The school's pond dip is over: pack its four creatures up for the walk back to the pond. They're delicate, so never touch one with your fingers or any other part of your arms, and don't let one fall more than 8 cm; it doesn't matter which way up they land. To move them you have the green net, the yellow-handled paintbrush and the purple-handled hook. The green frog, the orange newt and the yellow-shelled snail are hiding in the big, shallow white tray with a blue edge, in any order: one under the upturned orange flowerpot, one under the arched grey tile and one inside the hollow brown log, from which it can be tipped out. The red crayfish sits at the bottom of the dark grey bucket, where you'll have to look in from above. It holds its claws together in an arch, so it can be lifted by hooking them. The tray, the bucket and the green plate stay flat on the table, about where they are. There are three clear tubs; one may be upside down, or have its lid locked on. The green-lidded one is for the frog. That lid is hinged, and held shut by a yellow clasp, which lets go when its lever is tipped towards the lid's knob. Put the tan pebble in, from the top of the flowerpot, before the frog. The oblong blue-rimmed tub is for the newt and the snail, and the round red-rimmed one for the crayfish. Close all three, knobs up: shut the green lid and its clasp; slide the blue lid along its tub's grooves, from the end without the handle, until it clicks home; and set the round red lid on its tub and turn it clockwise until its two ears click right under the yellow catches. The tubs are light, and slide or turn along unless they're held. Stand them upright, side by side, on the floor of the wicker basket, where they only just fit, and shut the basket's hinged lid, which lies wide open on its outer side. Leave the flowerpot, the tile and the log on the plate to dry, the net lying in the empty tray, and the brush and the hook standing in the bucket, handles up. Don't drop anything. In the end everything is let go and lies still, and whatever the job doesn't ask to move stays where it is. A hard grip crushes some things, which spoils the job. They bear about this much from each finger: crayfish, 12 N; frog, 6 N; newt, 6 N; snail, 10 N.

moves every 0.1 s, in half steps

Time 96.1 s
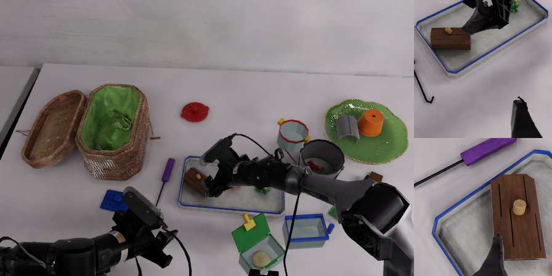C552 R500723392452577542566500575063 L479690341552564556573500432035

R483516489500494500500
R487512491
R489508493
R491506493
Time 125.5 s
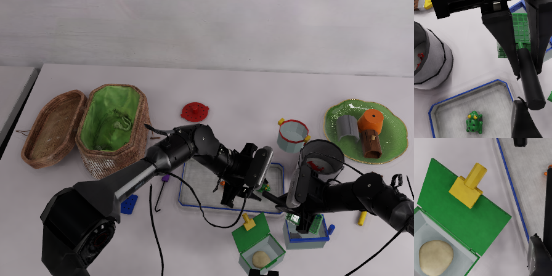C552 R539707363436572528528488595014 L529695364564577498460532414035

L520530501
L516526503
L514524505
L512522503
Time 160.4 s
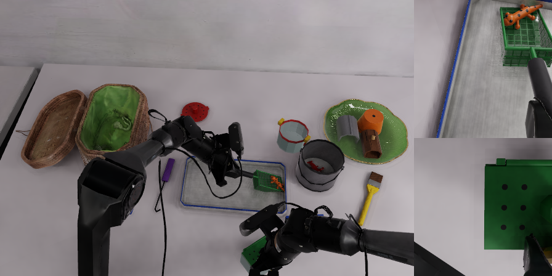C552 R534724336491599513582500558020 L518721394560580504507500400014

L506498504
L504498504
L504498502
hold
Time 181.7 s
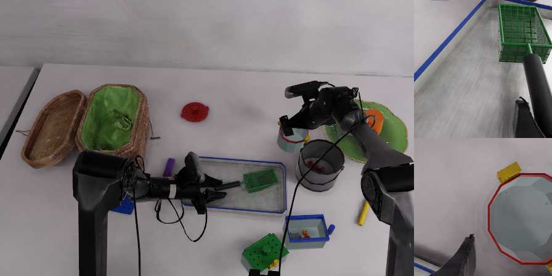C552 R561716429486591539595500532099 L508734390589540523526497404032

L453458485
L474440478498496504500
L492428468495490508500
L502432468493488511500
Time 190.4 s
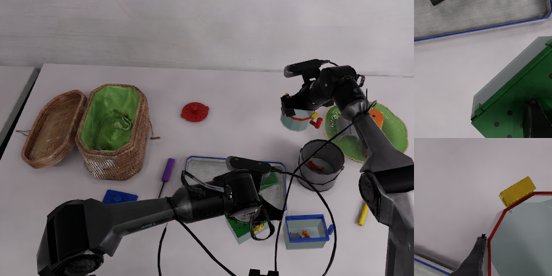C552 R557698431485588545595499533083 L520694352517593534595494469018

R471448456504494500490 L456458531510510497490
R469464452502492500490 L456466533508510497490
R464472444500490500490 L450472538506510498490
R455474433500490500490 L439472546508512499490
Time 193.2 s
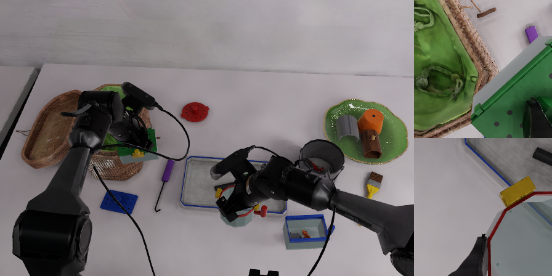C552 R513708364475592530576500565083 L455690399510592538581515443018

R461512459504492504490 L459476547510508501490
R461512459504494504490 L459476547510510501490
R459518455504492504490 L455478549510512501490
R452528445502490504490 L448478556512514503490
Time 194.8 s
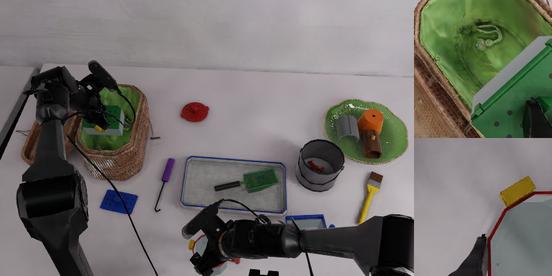C552 R499726343470591528568500573083 L432690417513588545568524431018

R492512503 L504482504
R492510503 L504488500
R494510502 L502492498
R494508502 L500496498
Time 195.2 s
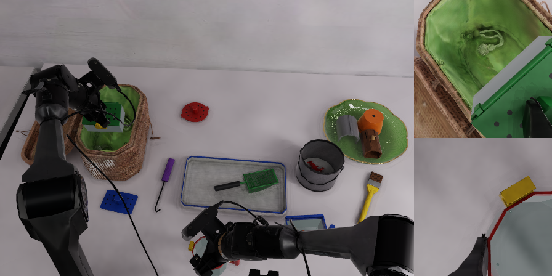C552 R499728343470591528569500573083 L432688418514588546568525431018

R494504502
R494502502
R494502502
R494502502
R496502500
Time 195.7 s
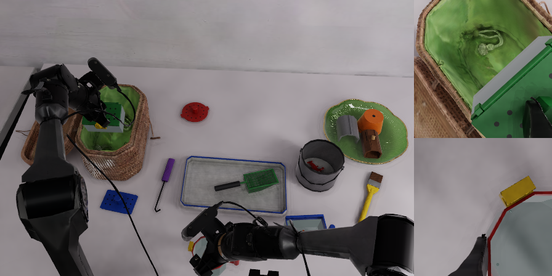C552 R498728343470591528568500573083 L432688418514588546568525431018

R496502500
hold
hold
hold
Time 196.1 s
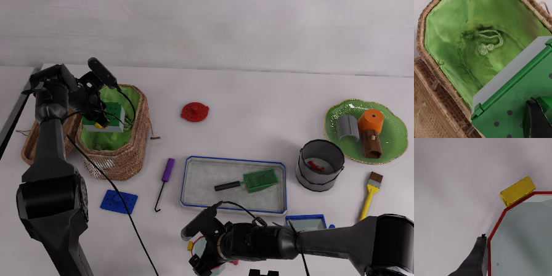C552 R498728343470591528568500573083 L432688418514588546568525431018

hold
hold
R500500500500498500517 L498528500492502503490
R500500500500498500517 L496556500482506503490
R508472493500498500514 L494574498476506502490
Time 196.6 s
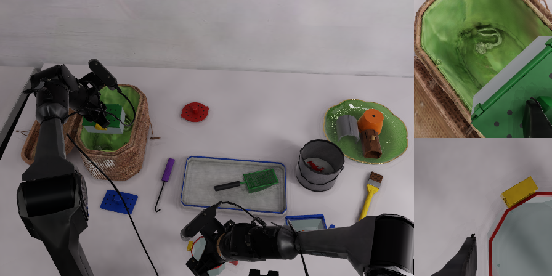C552 R498729343470591528568500573098 L432691418514589543567523430018

R517442487 L496584494472504500490
R521426483 L498576494476502500490
R527418488490512507500 L499578492476502500490
R532418496481524511500 L499584492472502500490
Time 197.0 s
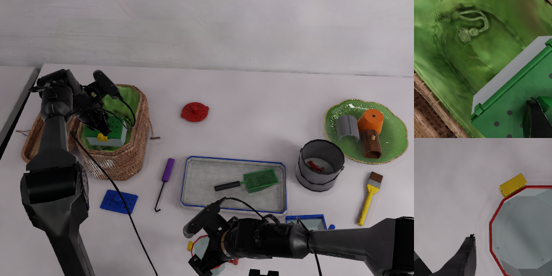C552 R500719341469591527569503572098 L431701417516593532566514427018

R532432502473532516494 L501590488472502500490
R533444508471534518494 L501590486472500500490
R529454508471534518493 L501578488478500500490
R527458508469534520495 L501574486482500499490
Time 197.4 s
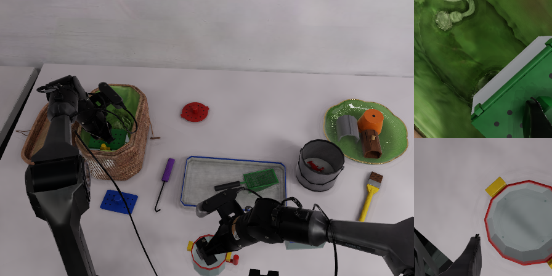C552 R503712342464591519580520556090 L432712417517596521566505425018

R524458506469534520494 L501562484484500501490
R524456506469534520500 L501552486488500501490
R524456504469534520494 L501536490492500501490
R522456506469534520495 L499526492494500500490
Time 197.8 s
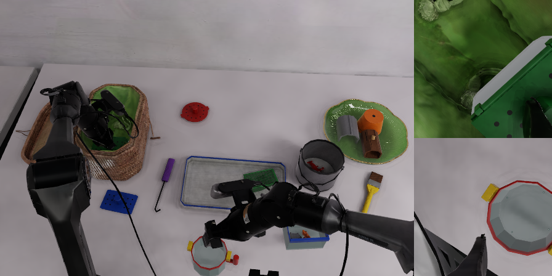C552 R506707344458590512586536535083 L432717415517597517566502425018

R522456506469536522494 L500522494
R522458504469536522500 L500520494
R522458502469534522494 L500520494
R524460500467534520495 L500520494
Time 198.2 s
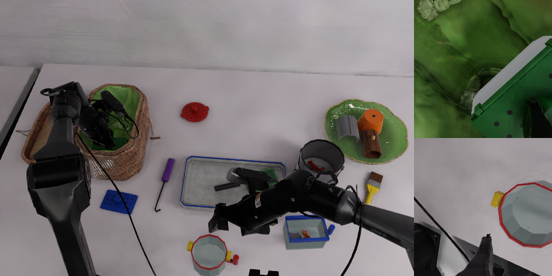C552 R508701346449586507586550511076 L432718415517597517566501425018

R526464500467534520494 L502518494496500502514
R526464498465534520500 L500512496496500502507
R524466498469532518494 L498476494504500502505
R522468496471528518495 L493444490510500501500
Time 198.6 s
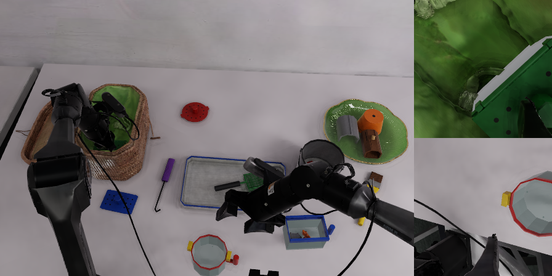C552 R511696348442581504580558487068 L432718415516597518566503425025

R520472495477524516500 L491430489514500501500
R520472495477522516500 L489420487520500503500
R518470495477522516500 L487418487526498502500
R518472495477522514500 L489422487526500502500
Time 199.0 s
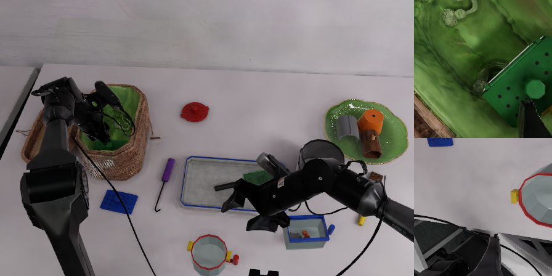C552 R513693349436577503573561470067 L430705414514594530566513426025

R518468495475524516492 L493448492518500501500
R522466496471528518492 L496474496510500499500
R522462498469532520492 L498494496
R522462496467532522500 L498500496
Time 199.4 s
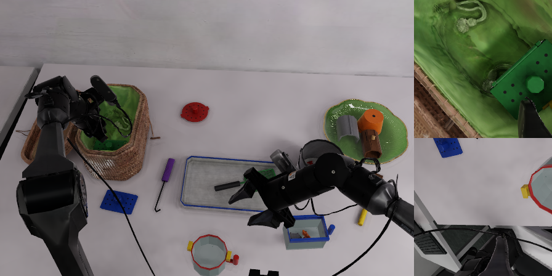C552 R516689351431572504561562450057 L430700413514593535565518426025

R522462496467532522494
R522460496467532522500
R520460497467532522494
R520460495468532524500
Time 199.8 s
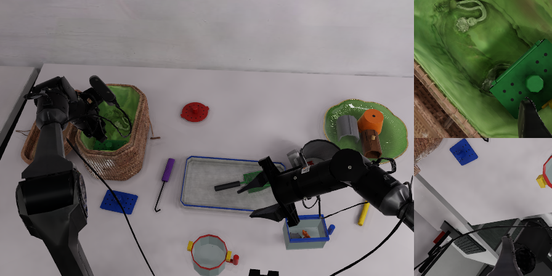C552 R519684354424565508542558430050 L430700413514592535566518427025

R520460495468532524494
R520460497468534524500
R520460497467532522494
R520460497469532522500
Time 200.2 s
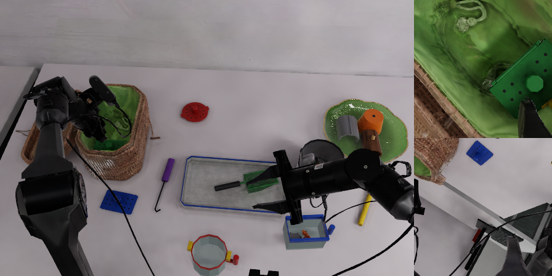C552 R522679355419558514520548415043 L430700413514592536566518427025

R520460497470532524494
R518460497470532524500
R518462499469532522494
R516466499473528520500
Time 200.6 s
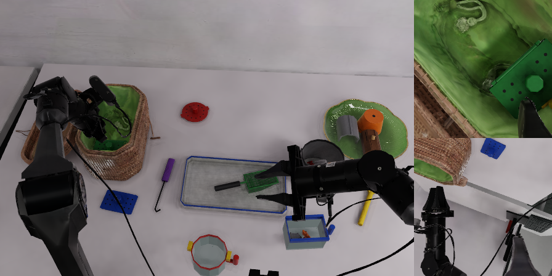C552 R525674357417552520499535406035 L430700413514592536566518427025

R514470497479522517500
R510478493487514513500
R510478493489514511500
R510478495487514513500
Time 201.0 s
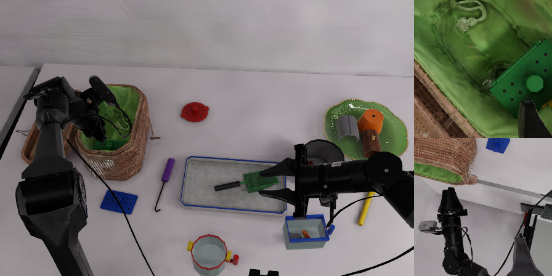C552 R526672357416549523489527404034 L430700413514592536566518427025

R512476499485518513500
R512476499485518513500
R510480497491512511500
R508486495495508508500
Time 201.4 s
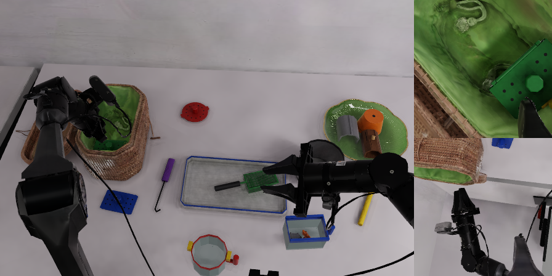C552 R527670357416547526481519404034 L430700413514592536566518427025

R506488494498504506500
R504490494
R504490494
R504490494
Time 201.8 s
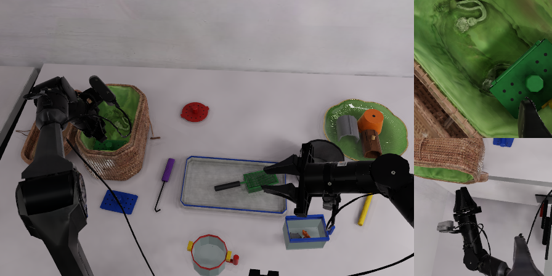C552 R528670357416546527479519404034 L430700413514592536566518427025

R504492494
R502496496
hold
hold
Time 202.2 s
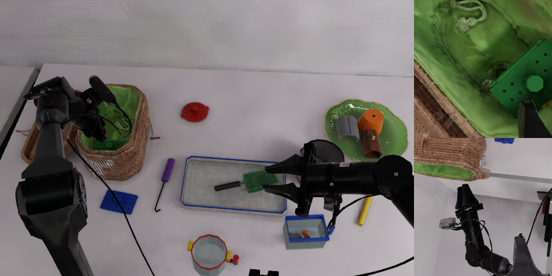C552 R528669357415545528478518404034 L430700413514592536566518427025

hold
L527502490507490491500
L557502480513480483500
L553500484513480483500
L565498483517476481500
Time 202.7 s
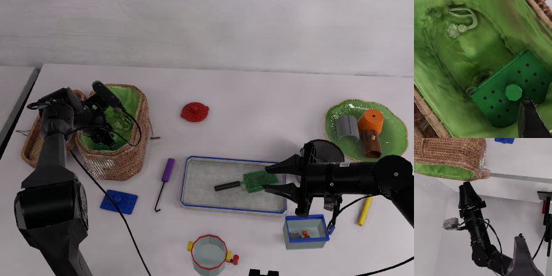C552 R528669357415545528478518404034 L436700410517589542573517434025

L573496481518472477500
L557498486515478483500
L561498484517476481500
L567500481519472479500
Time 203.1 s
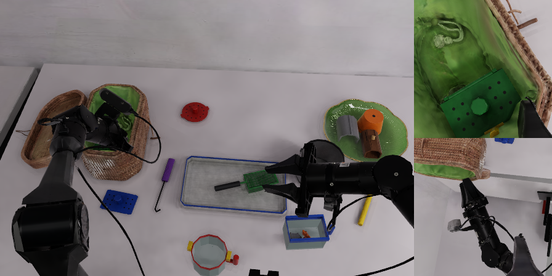C552 R528669357415545528478518404034 L445700406519583552583516446025

L578508475522466474500
L581514476526464474500
L575528479524466474500
L569538481524470472500
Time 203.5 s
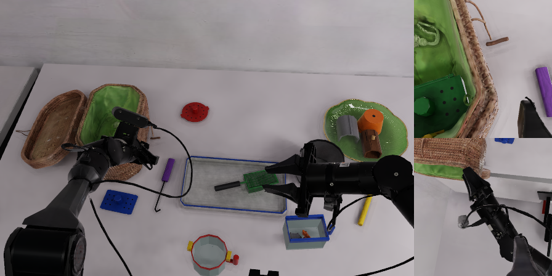C552 R528669357415545528478518404034 L459704401518573565593509464025

L551532486519478479500
L539544491511484483500
L532554496505488488500
L528564496501492490500
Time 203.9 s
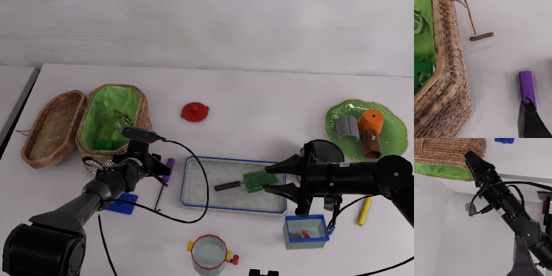C552 R528669357415545528478518404034 L465712399518568571597502474025

L524564496497494492500
L516542499498496494500
L514534499502498496500
L514534499504500500500
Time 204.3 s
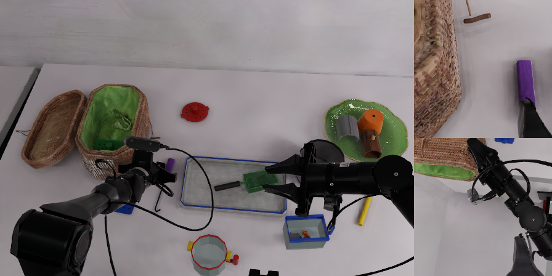C552 R528669357415545528478518404034 L466719398517568572598499478025

L514536499504500502500
L512532499504500502500
L510526499
L508524499504500502500
